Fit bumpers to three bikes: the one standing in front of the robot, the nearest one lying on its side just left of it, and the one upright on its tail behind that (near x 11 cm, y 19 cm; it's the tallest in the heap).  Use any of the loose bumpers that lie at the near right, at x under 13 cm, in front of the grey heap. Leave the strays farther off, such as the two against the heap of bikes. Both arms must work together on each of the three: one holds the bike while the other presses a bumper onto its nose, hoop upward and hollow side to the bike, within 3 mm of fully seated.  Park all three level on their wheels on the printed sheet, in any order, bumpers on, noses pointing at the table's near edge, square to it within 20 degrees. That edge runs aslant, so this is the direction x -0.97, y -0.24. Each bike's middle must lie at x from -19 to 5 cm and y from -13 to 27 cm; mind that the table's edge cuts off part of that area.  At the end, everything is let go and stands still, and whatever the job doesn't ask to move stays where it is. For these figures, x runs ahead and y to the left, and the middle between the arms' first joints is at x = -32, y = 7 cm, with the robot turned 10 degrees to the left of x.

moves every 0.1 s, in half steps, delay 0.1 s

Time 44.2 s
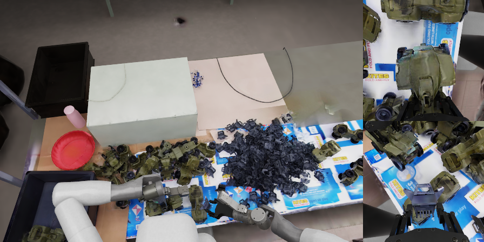C561 R525790298423556530543511590042e622697245 L477798301515599496523493403025e395708291

R449438489541490556490 L512468529504572468490e491400487
R450462495532494542490 L502468530508574468490e485420481
R450484501522496529490 L496472528508566468490e481454477
R449504509511496515490 L495484520505538480490
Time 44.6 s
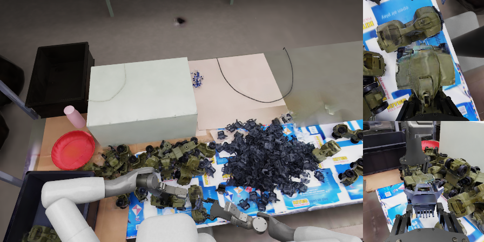C561 R515779298408518535536499593042e622706253 L482793306534593489479496402025e393697289

R451518513 L499492514503520488490
R467516512 L502494506500510494490
R477510509 L498498504
R492506508
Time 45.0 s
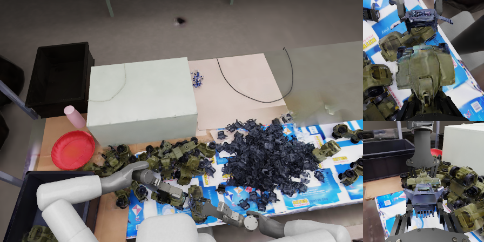C561 R507781299407513534534498594042e620714260 L482791308540591485465500406025e391695287

R496502504
hold
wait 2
R494502506500500502490
R488504507498500504490
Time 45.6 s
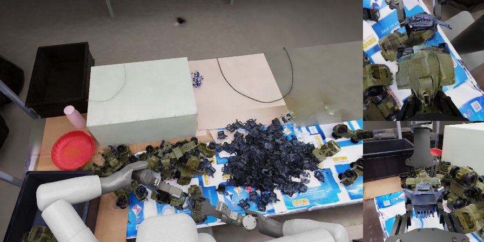C561 R506782300407513534534498594042e619715261 L482791308540591485465500406025e391695287

R481506509
R479506509500498504490
R479508509
R481508509
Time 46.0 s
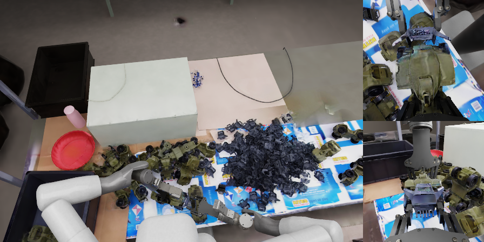C561 R502783301406511533534500594042e618719264 L482791309540591485465500406025e391695287

R483508509
R482508507 L504498498
R486506505 L506496496
R488504503 L508496494
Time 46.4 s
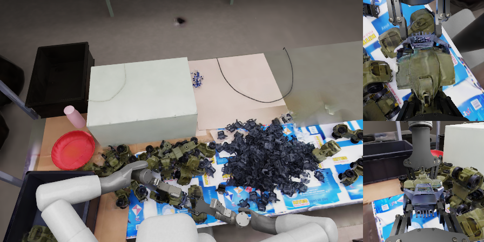C561 R499785303406511534534500594042e616722266 L480792309538591486466500406025e391695287

R492502502 L510494495
R496500500 L510494495
R502496498 L508496494
R506494496 L508496494
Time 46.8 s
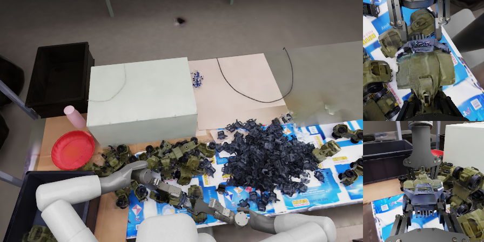C561 R499785303406511533534500594042e616722267 L480792309539591486466500406025e391695287

R510492495 L508496494
R512492495 L506496496
R508494496
R504498500
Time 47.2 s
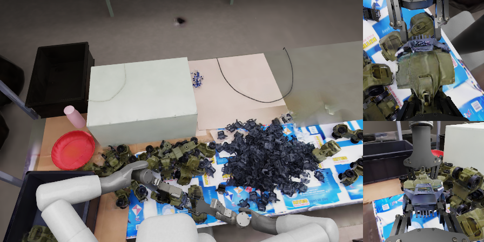C561 R500784302406511533533500594042e617721266 L482791309540590485465500406025e391694287

hold
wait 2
R502498500500500500518
R502498500500500500517
R506498498500500500515
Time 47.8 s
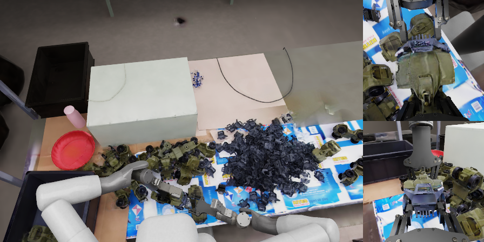C561 R501784302406511533533500594049e617720265 L482791309540590485465500406025e391694287

R510498495
R535496486
R555494477
R555498479
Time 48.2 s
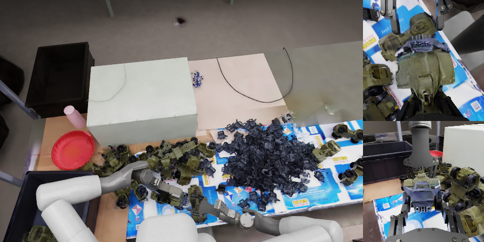C561 R505783301406510533534499594058e618718263 L482791309540591485465500406025e391694287

R541498482
R521500491
R508502494
hold
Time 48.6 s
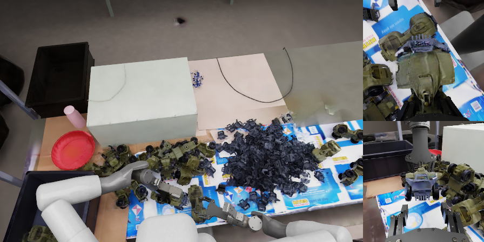C561 R512783299406511534534499594058e620713259 L482791309540591485465500406025e391694287

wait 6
L496504498504508502490
L492506494510516507490
L485510483515532513490
L477514479521544517490
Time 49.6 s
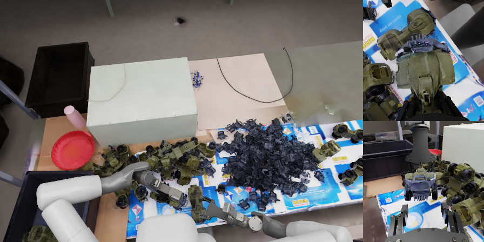C561 R512783298406511533534500594058e620713259 L480792308535593487457504410025e393693288

R479502521492514494515 L473520477523552517490
R460504542483528487515 L473524475521556517490
R432504562475544483510 L471532472517556517490
R416508580471556478500 L471538472515556517490e519506515
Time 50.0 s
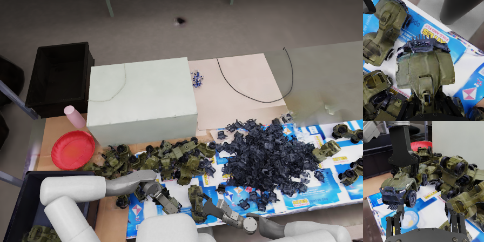C561 R508786305414522546548505587071e619716261 L475797305520598493426510433025e397688290

R404514577473556480500 L469546472511556517490e517518517
R402522575475556483500 L474550469509556517490
R406538573479556485500 L474560471507554516490
R406546571483554487500e339650555 L475566473505550514490e525540523
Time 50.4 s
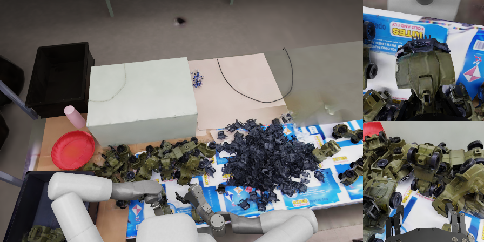C561 R493792322447546571582508556072e605735275 L469806301506600498405505469025e402690294

R429544554487542489500e363616519 L485576481501528510490e509568519
R448534537488532493500 L495582484498508504490
R479522519494516496500 L500566492
R490504507 L498550494e492558500
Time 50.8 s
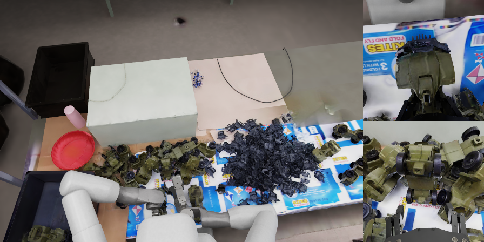C561 R481800332471556578595506532072e581756282 L467820299500600500401500487025e406700297

Re501514478 L498532496e482552493
Re501516474 L500522492
R502504500 L502510496498500500519
L502502500498500500519
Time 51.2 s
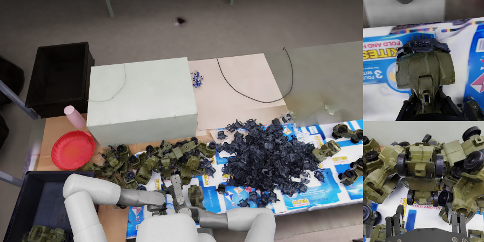C561 R480801332471556578595506531072e580758279 L466826298500600500401500487026e404707297

L502486498498500500516e479514487
Re499514478 L500476498e471510484
Re499516474 L502444496
R500504498 L504416496
